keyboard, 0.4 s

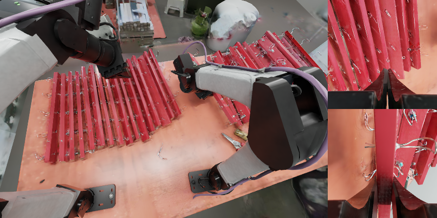R 249 473 311, 69 58 42, 53 -81 25, 15. L -98 344 285, 27 81 52, 90 -40 16, 0. Camera 553, 5 90 42, 100 -6 0

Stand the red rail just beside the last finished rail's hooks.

R> a36 r6 w15 k5 j15 x15
